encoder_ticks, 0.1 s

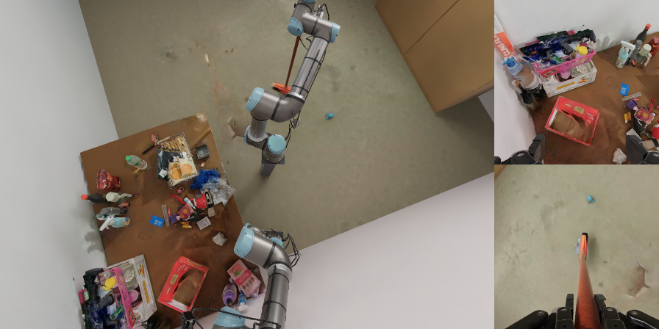R joints -21 -85 66 -86 -89 -94, -82 -892 1265, -7 -25 -97, 28 93 -26, 27. L joints -24 -91 -29 -138 65 -116, 370 529 1496, 46 0 -89, 1 -100 0, 88. Camera 162 122 2456, 1 -19 -98, -100 -5 0
1804,1084,2796,1068,1038,974,27,1780,1014,1715,480,2783,723,88

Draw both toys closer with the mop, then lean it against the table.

1744,1221,2650,1064,1071,872,0,1780,1014,1715,480,2783,723,88
